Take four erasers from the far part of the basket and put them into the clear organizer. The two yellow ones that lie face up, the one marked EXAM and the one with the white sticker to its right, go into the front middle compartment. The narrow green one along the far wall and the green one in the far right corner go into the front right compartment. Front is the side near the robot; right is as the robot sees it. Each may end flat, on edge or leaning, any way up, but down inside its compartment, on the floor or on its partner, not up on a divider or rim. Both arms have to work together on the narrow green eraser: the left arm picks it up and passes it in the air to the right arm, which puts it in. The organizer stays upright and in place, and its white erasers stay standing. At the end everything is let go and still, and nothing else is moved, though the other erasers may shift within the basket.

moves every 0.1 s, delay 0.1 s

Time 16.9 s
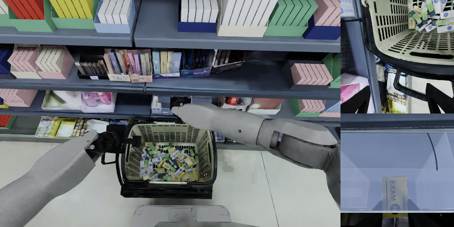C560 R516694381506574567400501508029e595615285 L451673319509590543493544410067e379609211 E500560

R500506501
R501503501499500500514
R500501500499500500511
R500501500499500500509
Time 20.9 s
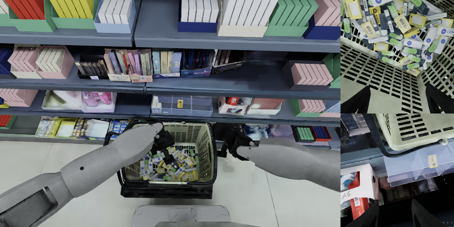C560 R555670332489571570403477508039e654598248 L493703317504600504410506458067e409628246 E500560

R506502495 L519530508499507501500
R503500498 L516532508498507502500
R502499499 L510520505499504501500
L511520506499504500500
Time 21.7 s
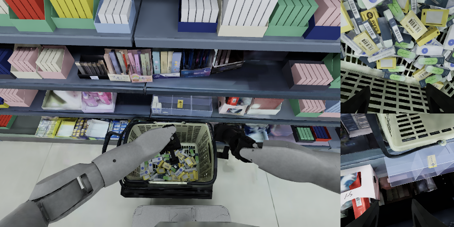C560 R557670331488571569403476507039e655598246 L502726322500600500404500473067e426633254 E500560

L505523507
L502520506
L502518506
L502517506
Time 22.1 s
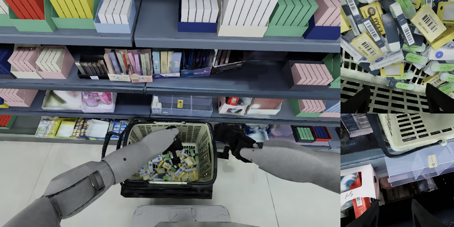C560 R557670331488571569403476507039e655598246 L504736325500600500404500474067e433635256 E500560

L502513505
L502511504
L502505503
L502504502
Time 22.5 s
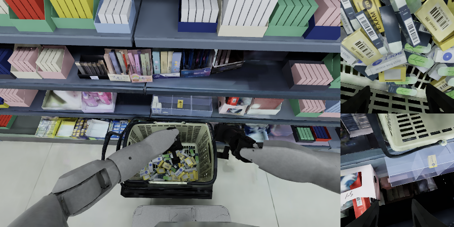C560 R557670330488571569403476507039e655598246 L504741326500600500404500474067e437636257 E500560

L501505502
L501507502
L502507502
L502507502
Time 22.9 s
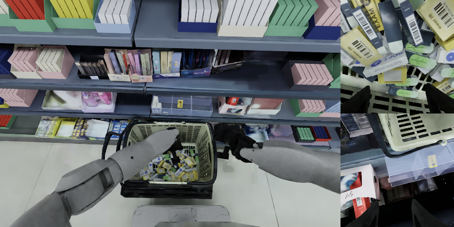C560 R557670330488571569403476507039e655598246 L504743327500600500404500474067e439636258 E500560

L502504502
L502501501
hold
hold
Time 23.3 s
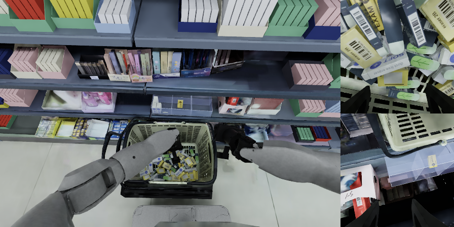C560 R557670330488571569403476507039e655598246 L504745328500600500404500474067e441636258 E500560

hold
L502506504
L503512507499499500500
L503514507
L505511506
L503509505
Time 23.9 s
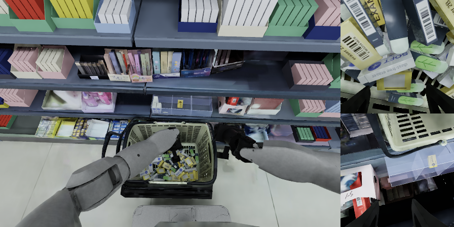C560 R557670330488571569403476507039e655598246 L504749330500600499404500473067e446636260 E500560

L501508504
L500507503
L500507503
L501507502
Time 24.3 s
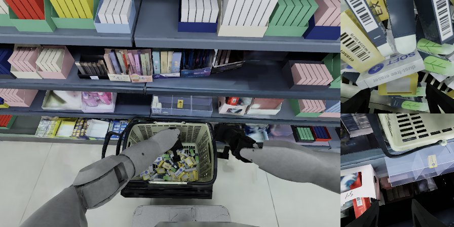C560 R557670330488571569403476507039e655598246 L505753331500600499404500473067e450636261 E500560

L501507502
L501504502
L500501501500500500471
L500499500500500500471
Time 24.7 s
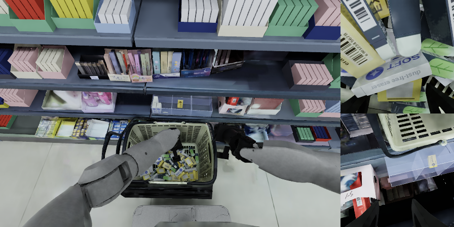C560 R557670330488571569403476507039e655598246 L505755332500600499404500473061e453636262 E500560

L500500500500500500483
L499500500500499500492
L499500500500499500492
L500500499500500500492
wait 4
L499492500
L498484501
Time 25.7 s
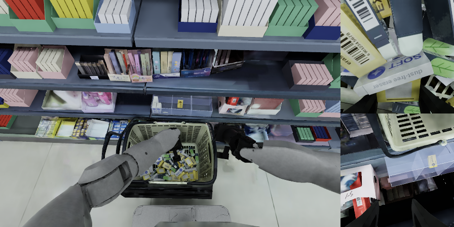C560 R557670330488571569403476507039e655598246 L506754332500600499404500473047e452636262 E500560

L499472501502500500490
L493467501504501501490
L495460497509503501490
L496474495507503501490
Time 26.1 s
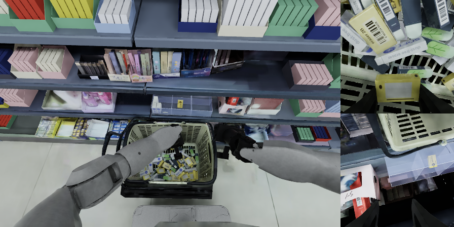C560 R557670330488571569403476507039e655598246 L507742333500600504403501475047e444635261 E500560

L499469494510505501490
L497459495514506503490
L507445493518508501490
L501445495518508502490
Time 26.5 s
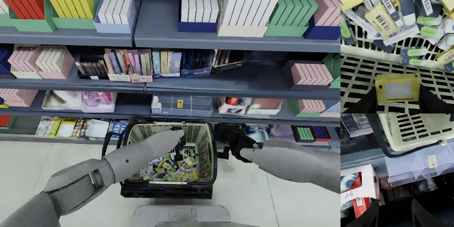C560 R557670330488571569403476507039e655598246 L509726332500598522402503483047e431633257 E500560

L499446496518507502490
L501446503518507502490
L505444510518507502490
L508447522517507502490
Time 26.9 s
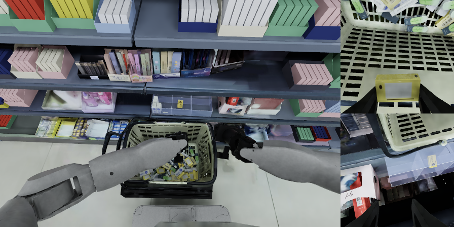C560 R557670330488571569403476507039e655598246 L511705331501589545400504494047e419629255 E500560

L511447534516507501490
L511451544515506501490
L511453545515506502490
L510464541512504501490
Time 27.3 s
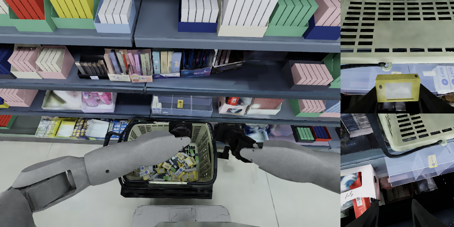C560 R557670330488571569403476507039e655598246 L514687343503578563400502503047e417625261 E500560

L509476534509503501490
L507486524505502501490
L506494520503502500490
L504499520e509501505
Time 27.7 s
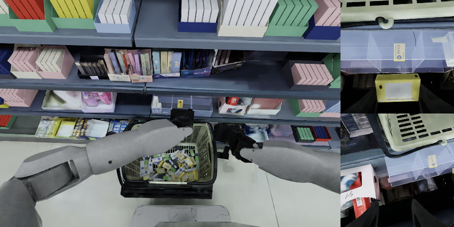C560 R557670330488571569403476507039e655598246 L517678355505571571400500507046e419623266 E500560

L501501519502500501490e510502504
L502500515
L504501509
L504502508
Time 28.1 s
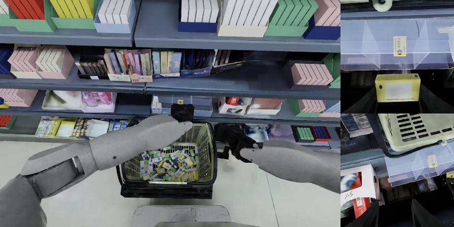C560 R557670330488571569403476507039e655598246 L517679362505569572400499507046e422623268 E500560

L502500509
L501500510
L502500509
L502500509501500500490
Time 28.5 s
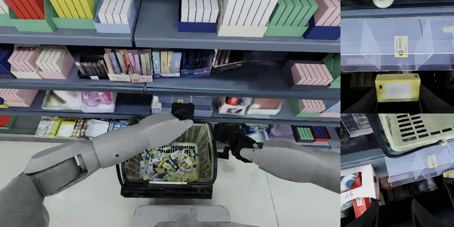C560 R557670330488571569403476507039e655598246 L517680364505569572400499508046e423623269 E500560

L502499506
L502498504
L501498502
L501498502
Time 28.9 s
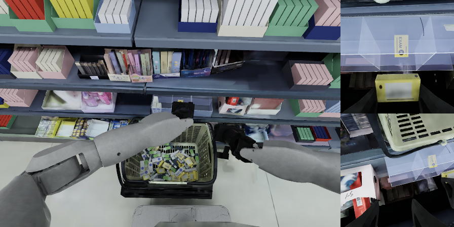C560 R557670330488571569403476507039e655598246 L518680366505569572400499508046e424623270 E500560

L501498502
L501498502
L501499502
hold
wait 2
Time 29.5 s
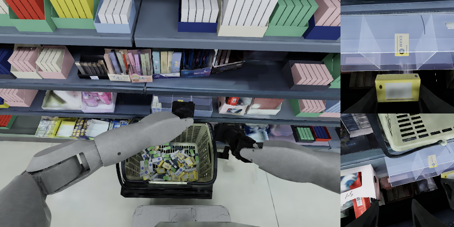C560 R557670330488571569403476507039e655598246 L518680366505569572400499508046e425623270 E500560

hold
L500501508499500500490
L501504516498500500490
L501508522497500500490
L502509525496500499490
L502514520496500500490
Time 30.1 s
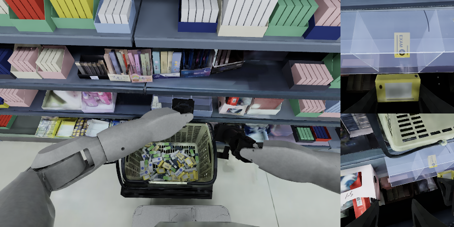C560 R557670330488571569403476507039e655598246 L518683372506571570400499509046e428622273 E500560

L502517515497499500490
L502512506
L502512502498500500490
L502513502
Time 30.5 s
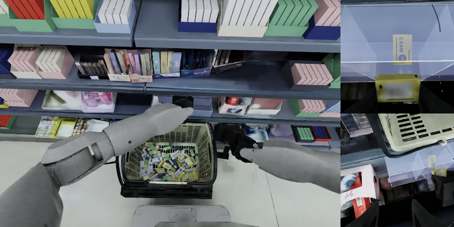C560 R557670330488571569403476507039e655598246 L518687378505573568400500508046e433622275 E500560

L501515503498500500490
L501511502
L501507502498500500490
L500507502
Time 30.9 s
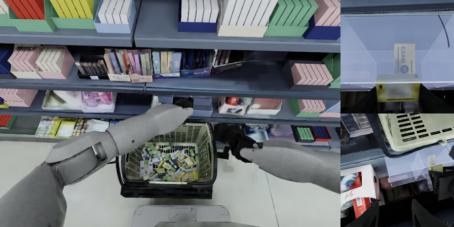C560 R557670330488571569403476507039e655598246 L519692379505574567400500508046e435622276 E500560

L500507502
L500508502
L501507502498500500490
L501504501498500500514
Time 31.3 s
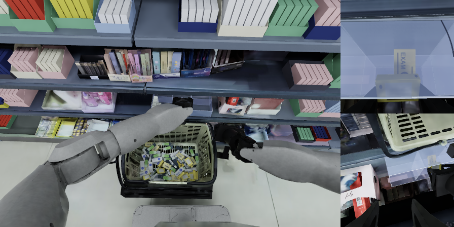C560 R557670330488571569403476507039e655598246 L519694380505575566400500508046e437622276 E500560

L501500500499500500512
L501500500500500500509
hold
hold
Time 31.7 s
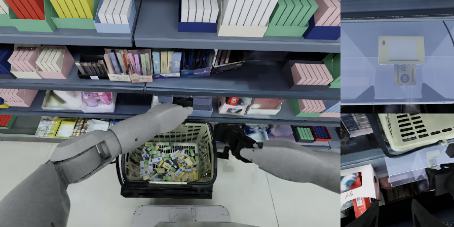C560 R557670330488571569403476507039e655598246 L519695381505576565400499508057e438622277 E500560

hold
hold
hold
hold
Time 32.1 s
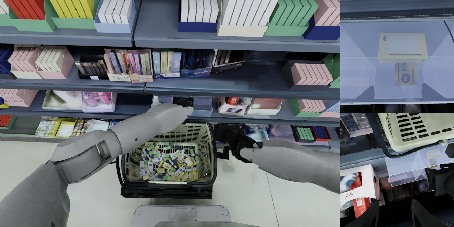C560 R557670330488571569403476507039e655598246 L519695380505576565400500508057e437622277 E500560

hold
L499493496502500500500
L499486493504499500500
L498477485505500499500
L493474480505500500500
L487480471501499501512
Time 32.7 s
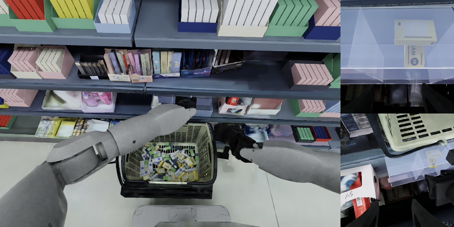C560 R557670330488571569403476507039e655598246 L522687377507572569400501509057e434622275 E500560

L486485467498499501512
L489488465496500500507
L488494463494500500510
L485498463493499500509
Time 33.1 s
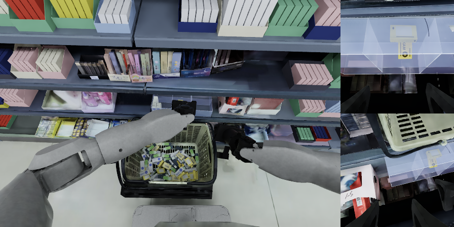C560 R557670330488571569403476507039e655598246 L519680365506574568400501508069e425622271 E500560

L483500462492499501506
L488502476495500501500
L486511480493499501500
L481519479490498501500
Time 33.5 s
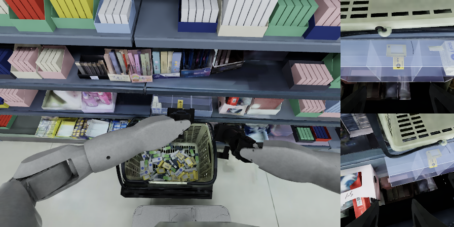C560 R557670330488571569403476507039e655598246 L515680353505579561400501508076e418622266 E500560

L479524472487497501500
L482518481492498501500
L484519482492498501500
L483520481490498501500
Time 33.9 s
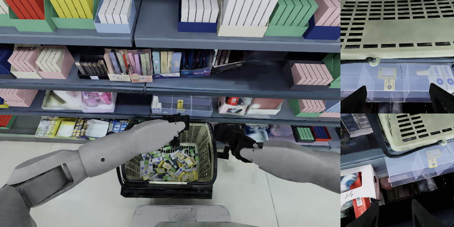C560 R557670330488571569403476507039e655598246 L509687345503587549400501505076e415623262 E500560

L479525477488497501500
L482520484492498501500
L484524485493498501500
L485527485492498501500
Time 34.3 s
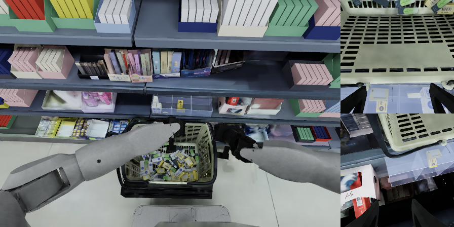C560 R557670330488571569403476507039e655598246 L504694338502592538400501502076e414624259 E500560

L483533482490498501500
L487523487493499501500
L491525492496499501500e503507491
L494531495498499500500e507509492
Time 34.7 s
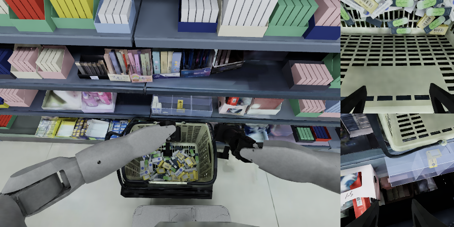C560 R557670330488571569403476507039e655598246 L499704334501596529400501500076e414625257 E500560

L492541493497499501500
L497529491497500500500
L501526496
L501529503
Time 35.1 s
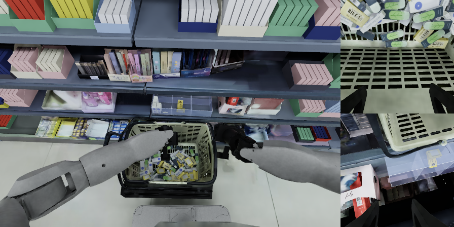C560 R557670330488571569403476507039e655598246 L497716331500597525400500499076e416628255 E500560

L499537503
L499538503
L501536506
L501527505
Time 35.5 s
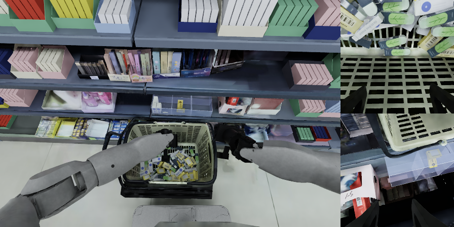C560 R557670330488571569403476507039e655598246 L497729334501597526400501499076e422630256 E500560

L501521505
L502518506
L499518506
L500514506
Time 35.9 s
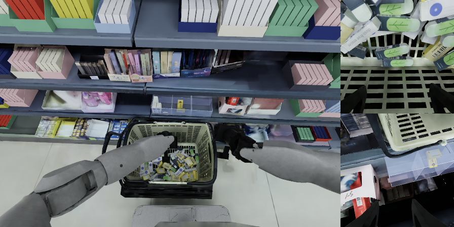C560 R557670330488571569403476507039e655598246 L497739335500597525400501499076e428632257 E500560

L501510507
L500508506
L500506505
L500506504
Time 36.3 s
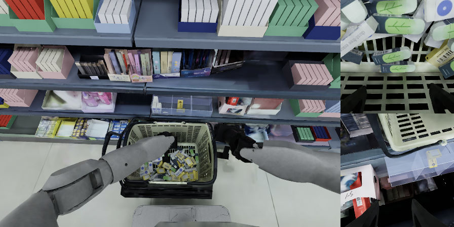C560 R557670330488571569403476507039e655598246 L497743336500597525400501499076e431633258 E500560

L500507504
L500506505
L500504504
L500501503
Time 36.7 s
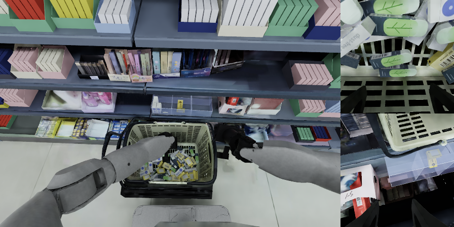C560 R557670330488571569403476507039e655598246 L497746337500597525400501499076e434634258 E500560

L499499502
L499499502
L499499502
hold
hold
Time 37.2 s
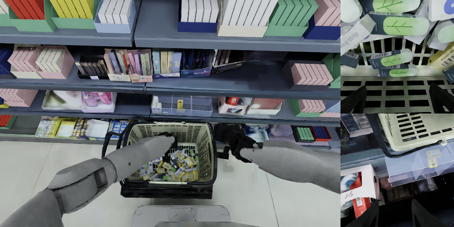C560 R557670330488571569403476507039e655598246 L497746338500597525400500499076e434634259 E500560

hold
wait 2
L499507502
L500513504500499501500
L500515505
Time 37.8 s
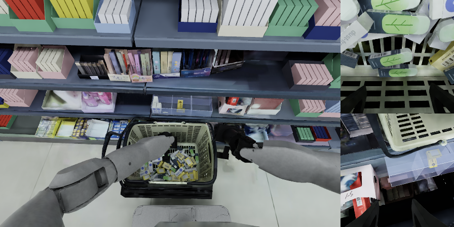C560 R557670330488571569403476507039e655598246 L496748338500597525400500499076e435634259 E500560

L505513504
L505510504
L502507504
L500506503
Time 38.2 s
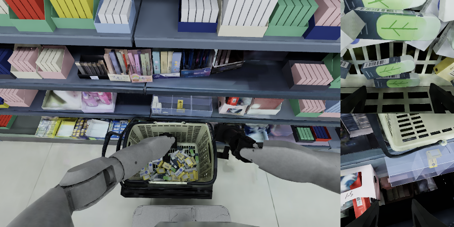C560 R557670330488571569403476507039e655598246 L497753340499597525400500498076e441635260 E500560

L500507503
L501507503
L503507502
L503504502
